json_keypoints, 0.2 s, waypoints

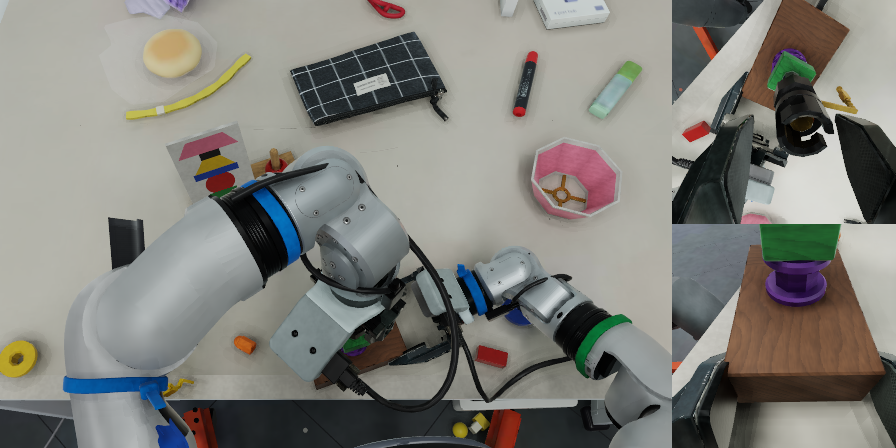R 233 -54 20, -18 91 -38, 98 19 0, 70. L 222 -9 153, -1 0 -100, 78 63 -1, 45. Camera 76 32 671, 43 -7 -90, -15 -99 0
{"right": {"points": [255.0, -163.0, 64.7, 189.1, -62.7, 19.7, 277.7, -45.2, 19.5]}, "left": {"points": [223.8, -8.8, 272.9, 247.9, 11.7, 152.6, 196.8, -29.3, 153.2]}}

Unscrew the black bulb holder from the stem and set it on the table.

{"right": {"points": [255.1, -163.0, 64.5, 195.3, -61.5, 19.7, 271.4, -46.4, 19.5]}, "left": {"points": [223.6, -9.3, 270.0, 249.2, 11.3, 150.0, 197.7, -30.3, 150.1]}}
